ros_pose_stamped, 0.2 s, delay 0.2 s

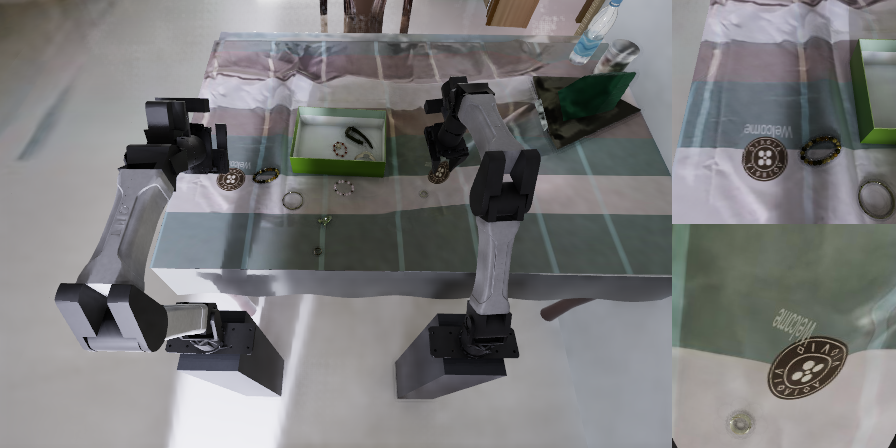R 447 -273 84, 16 3 -99, 17 -99 0, 44. L 337 302 234, 75 -1 -66, -2 -100 0, 74. Camera -181 8 886, 49 1 -87, 2 -100 0
right_pose: {position: {x: 0.4473, y: -0.2734, z: 0.0837}, orientation: {x: -0.993, y: -0.085, z: -0.081, w: 0.008}}
right_gripper: {position: 0.0438}
left_pose: {position: {x: 0.3366, y: 0.3020, z: 0.2344}, orientation: {x: 0.912, y: -0.006, z: 0.410, w: 0.005}}
left_gripper: {position: 0.0736}

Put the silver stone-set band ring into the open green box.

right_pose: {position: {x: 0.4104, y: -0.2423, z: 0.0421}, orientation: {x: -0.996, y: -0.088, z: -0.033, w: 0.005}}
right_gripper: {position: 0.0437}
left_pose: {position: {x: 0.3366, y: 0.3019, z: 0.2343}, orientation: {x: 0.912, y: -0.006, z: 0.410, w: 0.005}}
